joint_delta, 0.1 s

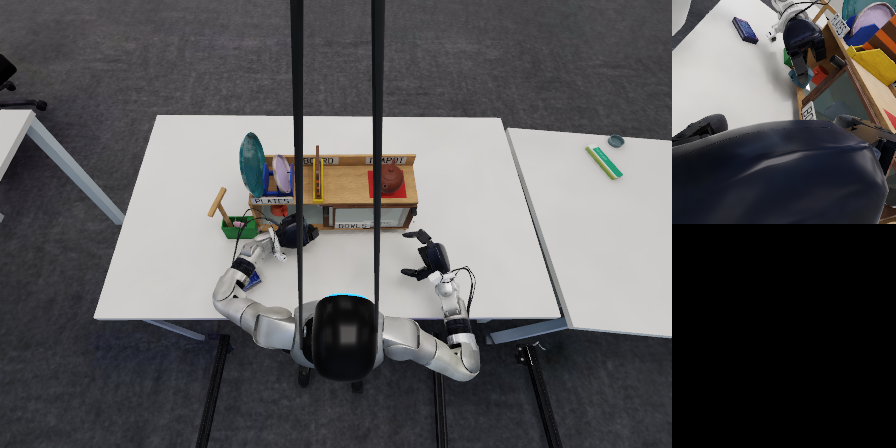R joints 29 -64 -5 -16 24 -20 -1, 246 -179 159, 18 94 -30, 81 3 58, 89, tips -24 29 118, -27 133 118, -53 46 56. L joints -22 50 -40 11 92 -19 42, 358 128 68, 73 -4 -68, -3 -100 2, 47, tips 11 56 125, 16 119 123, 51 52 62. Camera -139 14 1049, 46 0 -89, 4 -100 2

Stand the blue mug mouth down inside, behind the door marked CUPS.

R500500500500500500500505t500500500i500500500 L460474495559510494522453i500500500
